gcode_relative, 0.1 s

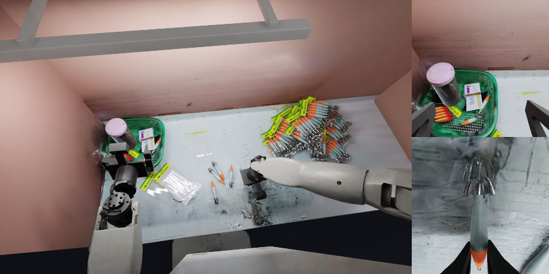R 388 -183 34, 0 -1 -100, -14 99 -1, 16. L 436 258 370, 92 4 -39, 4 -100 -2, 90. Base. Head -6 66. Camera 167 52 977, 44 -5 -90, -8 -100 1

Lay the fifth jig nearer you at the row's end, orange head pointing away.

T1 G91 G1 X2.8 Y-1.1 Z-3.2 A-0.2 B-0.2 C-0.1 S0.0
T2 G91 G1 X0.0 Y0.0 Z0.0 A0.0 B0.0 C0.0 S89.4
